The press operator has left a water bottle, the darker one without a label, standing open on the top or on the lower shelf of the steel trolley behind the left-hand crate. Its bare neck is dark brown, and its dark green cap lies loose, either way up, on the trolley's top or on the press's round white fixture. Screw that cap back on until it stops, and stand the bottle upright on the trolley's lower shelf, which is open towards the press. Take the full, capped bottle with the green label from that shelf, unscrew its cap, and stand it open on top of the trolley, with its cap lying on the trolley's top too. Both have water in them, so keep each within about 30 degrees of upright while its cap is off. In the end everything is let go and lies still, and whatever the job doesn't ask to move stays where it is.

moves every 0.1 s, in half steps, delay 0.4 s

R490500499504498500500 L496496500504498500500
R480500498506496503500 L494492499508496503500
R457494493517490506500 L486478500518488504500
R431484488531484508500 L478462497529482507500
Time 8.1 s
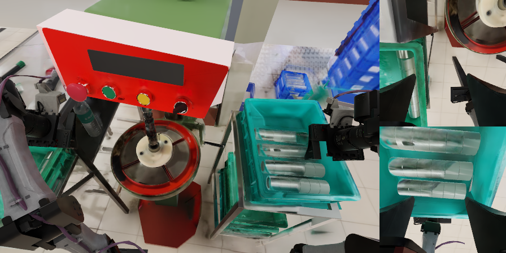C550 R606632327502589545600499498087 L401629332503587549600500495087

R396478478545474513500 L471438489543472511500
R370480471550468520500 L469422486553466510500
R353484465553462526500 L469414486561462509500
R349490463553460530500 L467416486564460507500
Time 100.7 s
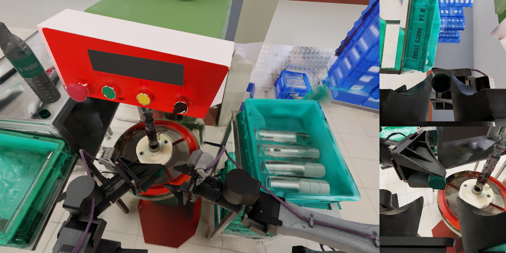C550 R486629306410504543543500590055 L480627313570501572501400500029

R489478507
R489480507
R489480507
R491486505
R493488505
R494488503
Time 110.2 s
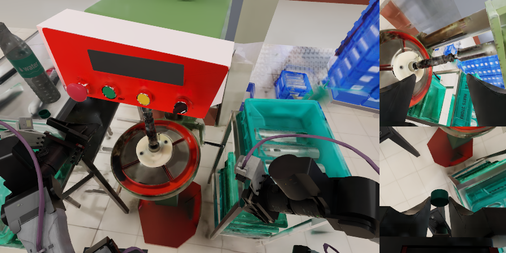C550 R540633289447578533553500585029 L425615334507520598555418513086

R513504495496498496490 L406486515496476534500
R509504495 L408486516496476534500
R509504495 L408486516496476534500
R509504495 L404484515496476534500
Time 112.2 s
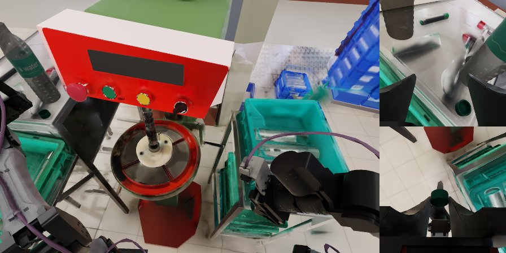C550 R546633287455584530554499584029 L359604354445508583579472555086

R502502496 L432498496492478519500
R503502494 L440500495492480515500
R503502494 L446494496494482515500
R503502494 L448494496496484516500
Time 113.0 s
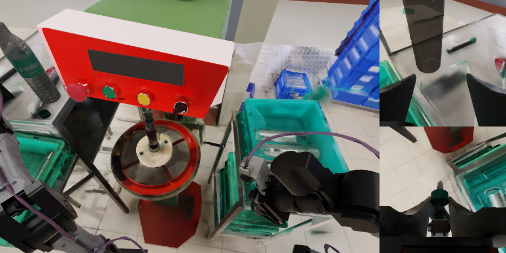C550 R546633287455584530554499584029 L338600360430495572572492569086

R502502496 L465500492495488507500
R502502496 L464500494497490508500
R502502496 L468502494497490508500
R502502496 L473508493497492506500
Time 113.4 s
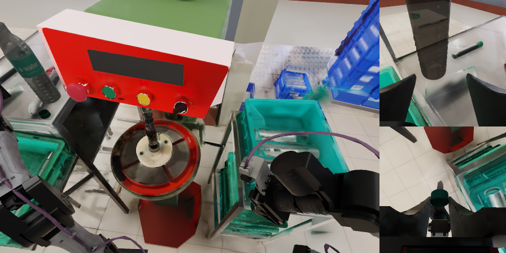C550 R546633287455584530554499584029 L334600361428493569570496572086

R502502498 L479508492496494504500
R502504498 L481508490496494502500
L483508490496494502500
L483508490498494500500
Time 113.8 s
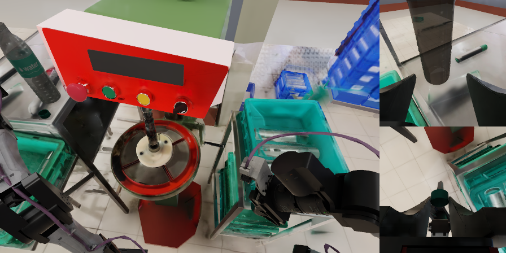C550 R546633287455584529554499584029 L331599362427490568568498573086

L483510490498494500500
L483510490498494500500
L483510490
R500504498 L483510492
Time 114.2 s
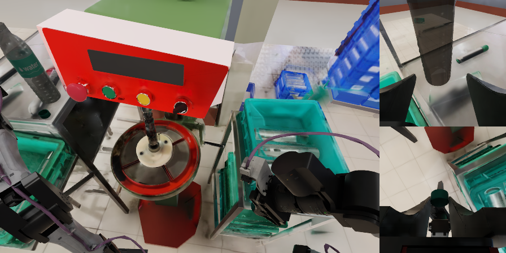C550 R546633287454584529554499584029 L331599362427490567568499574086

R500504500 L483510492
R500504500 L485510492
R500504500 L489508495
R500504500 L489506495
R500504500 L489506495
R500504500 L489506495
L489506495
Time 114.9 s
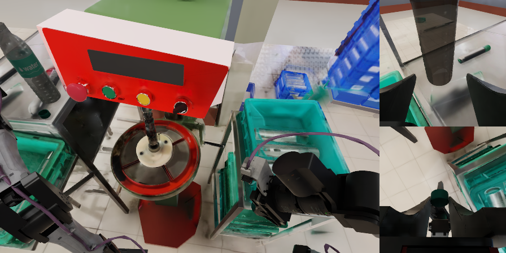C550 R546633287454584529553500584029 L330599361426490566567499574086

L489506495
L491506495
L494502497
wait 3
L493500505
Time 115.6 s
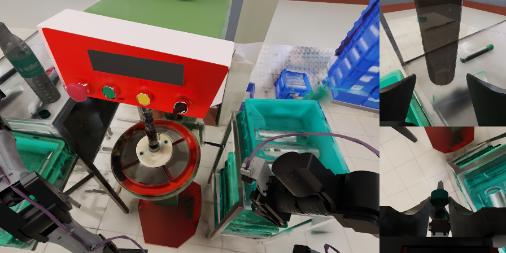C550 R546633287455584529553500584029 L329600360425491566566499575086

L484502512
L471506523
L458512531
L453514537
L457514537
L466510532
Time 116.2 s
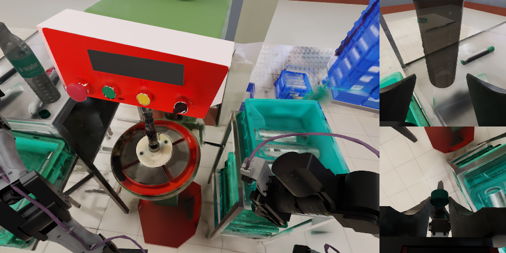C550 R546633287455584529553500584029 L327599362425489565566500575086

L482504520
L486502515
L486500515
L484504516
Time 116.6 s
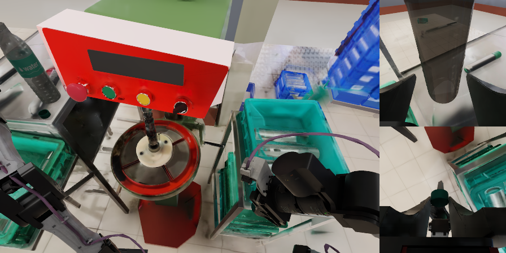C550 R546633287455584529553500584029 L319601368425490565565500576086

L484512516
L486514515
L486512513
L486510513
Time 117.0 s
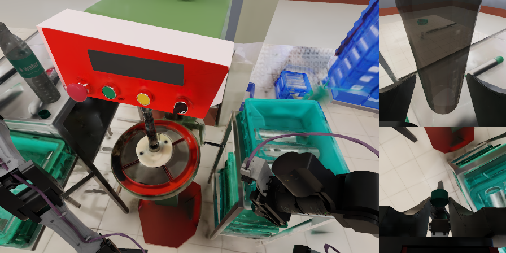C550 R546633287455584529553500584029 L316600371425489565565500576086

L489510511
L493510507
L497512506
L500510504
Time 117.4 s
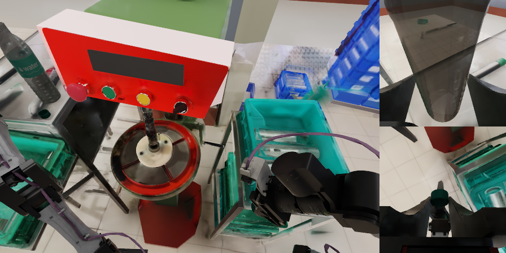C550 R546634287455584529553500584029 L314600373425489565565500576086

L502510504
L500510504
L500512504
L500512504
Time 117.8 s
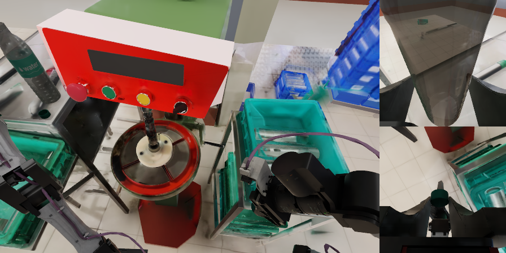C550 R546634287455584529553500584029 L313600374425489565565500576086

L502514504
L502514504
L500514504
L500514504
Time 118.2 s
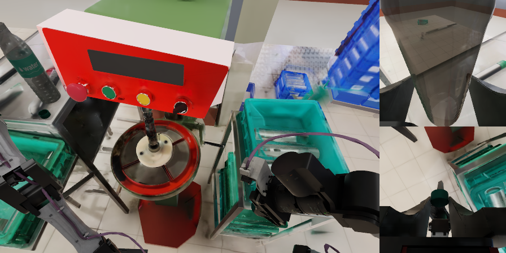C550 R546634287455584529553500584029 L313600374425489565565500576086

L502514504
L500512504
L500514504
L500514504
L500514504
L500514504
L500514504
L500514504
L502514504
L500514504
L500514504
L500514504
L500514504
L500514504
L500512504
L500510502
L502506502
L502504500
L502504500
L502504500498502500460
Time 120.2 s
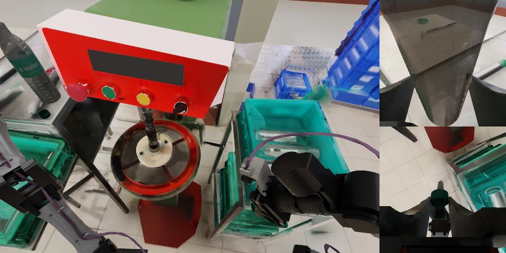C550 R546634287455584529553500584029 L313601374425490565565500576086

L500504500498502500460
L500504500498500500460
L500504500498500500460
L500504500498500500460
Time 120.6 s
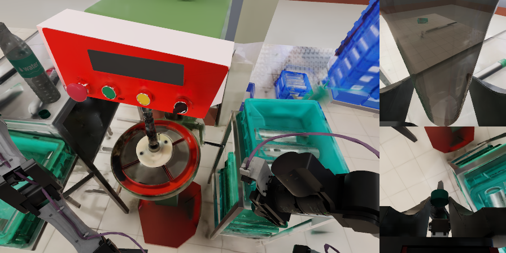C550 R546634287455584529553500584029 L312601374425490565565500576078

L500504500498500500460
L502486498
L504466498
L502466498
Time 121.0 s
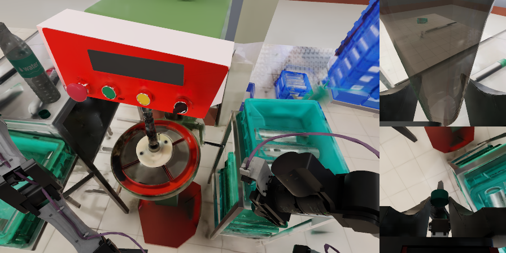C550 R546634287455584529553500584029 L313601374425490565565500576066

L504468498506500505490
L507468495506502505490
L509470495506500505490
L509468495506500505490
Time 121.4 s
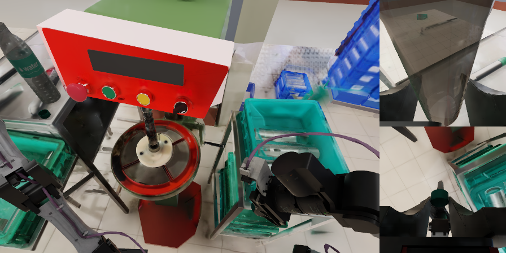C550 R546634287455584529553500584029 L312601374425494565565500576066

L507470495506500505490
L509470495505502507490
L509468495507502507490
L509472495506500505490
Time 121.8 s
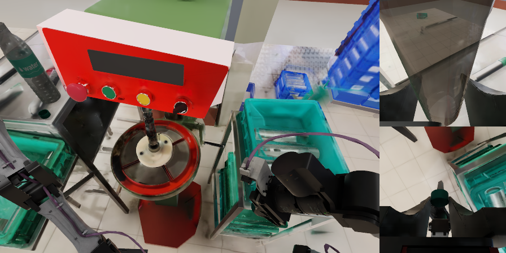C550 R546634287455584529553500584029 L312601374424495565565501576066

L511470491
L511468491506500505490
L511468491506502505490
L511470493506502505490
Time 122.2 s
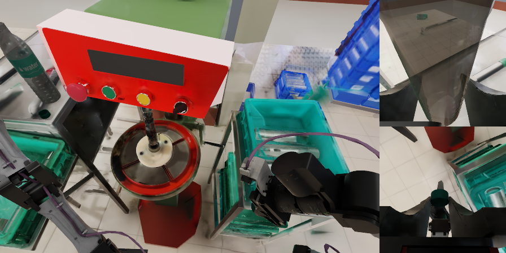C550 R546634287455584529553500584029 L311601375424494565565501576066

L511470491506500505490
L511470491506500505490
L511470491
L513470489
L513470489
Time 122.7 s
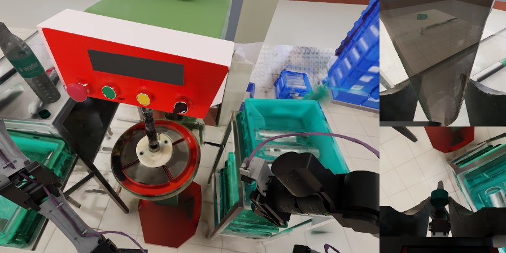C550 R546634287455584529553500584029 L311601375424493565565501576066

L513470489
L513470489
L515470490
L513470489
L513470489
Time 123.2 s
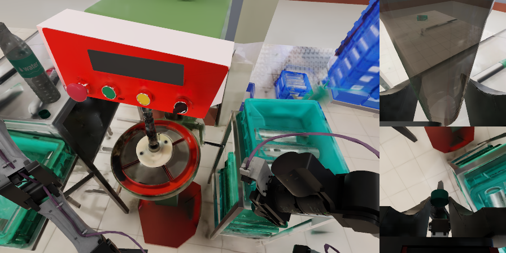C550 R546634287455584529553500584029 L311601375425493565565501576066

L515470490
L515470490
L515470490
L515470490
L515470490
L515470490
L515470490
L515470490
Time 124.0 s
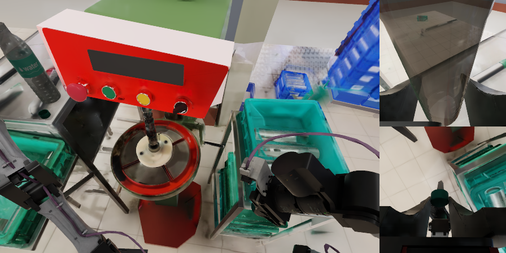C550 R546634287455584529553500584029 L311601375425492565565501576066

L515470490
L515470490
L515470490
L515470490
L515470490
L515470490
L515470490
L515470490
L515470490
L513470489
L511472491
L511472491
L511472491
L511472493
L509472493
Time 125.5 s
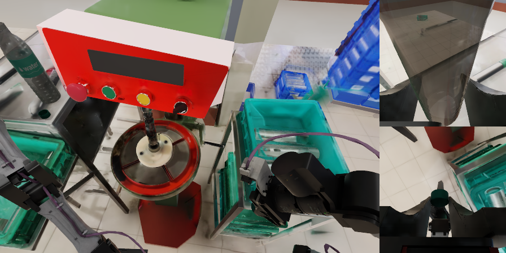C550 R546634287455584529553500584029 L311601375425493565565501576066

L509472493
L511472493
L509472493
L516464488
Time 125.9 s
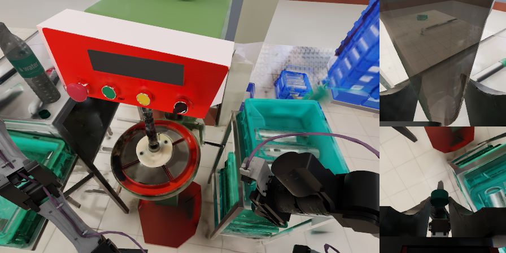C550 R546634287455584529553500584029 L312601375425493565565501576066

L522454484
L536440470
L549428459506500505490
L564422447506502505490
L576416438509502509490
L573416440511502511490
L579426443511508509490
L584442449509514509490
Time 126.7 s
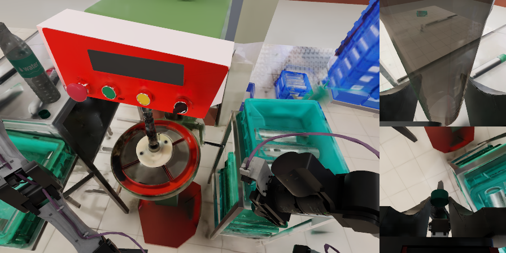C550 R546634287455584529553500584029 L315601371424497565565501576066

L588458454505520507490
L570464468505518507490
L572464472507522507490
L578468471507526507490
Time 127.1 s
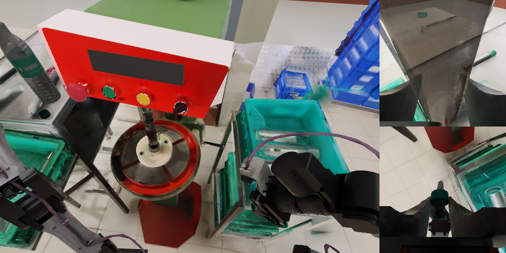C550 R546634287455584529553500584029 L326594362425495566566501575066

L589472464506528505490
L576464472507524505490
L580460473509526505490
L584470471510528503490
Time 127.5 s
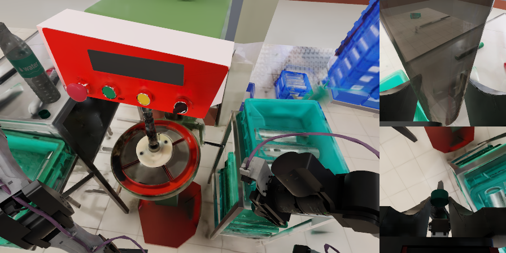C550 R546634287455584529553500584029 L336594356430496571572501570066

L590480468508530503490
L575476478510524503490
L577476479510526503490
L581484475510528501490
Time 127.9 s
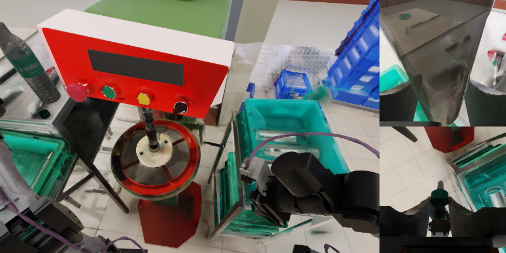C550 R546634287455584529553500584029 L347593350438496578578501562066

L588494470508530501490
L573488480508526501490
L575490480508526501490
L577500479508528499490
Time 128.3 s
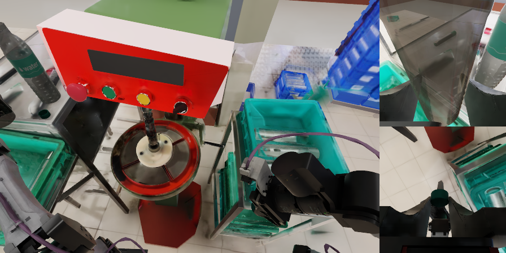C550 R546634287455584529553500584029 L358593345447495584585500553066

L586512474508530499490
L571502482508526499490
L570508484506526499490
L571518482506526497490
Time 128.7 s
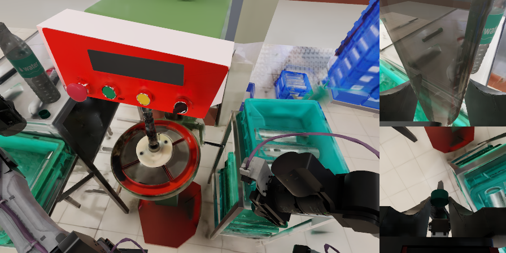C550 R546634287455584529553500584029 L369595339456493590590499544066

L577532479505528494490
L562520485504524496490
L564522489506526497490
L564534489506526497490
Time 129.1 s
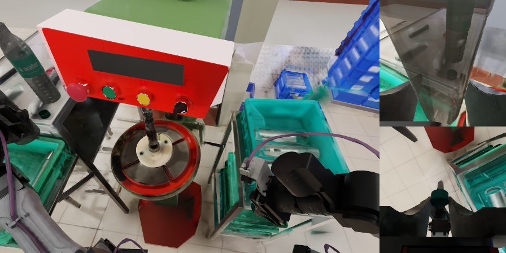C550 R546634287455584529553500584029 L380598335466491594594497534066

L572550486503528494490
L555536490503524494490
L555534494502524496490
L559542495502524496490
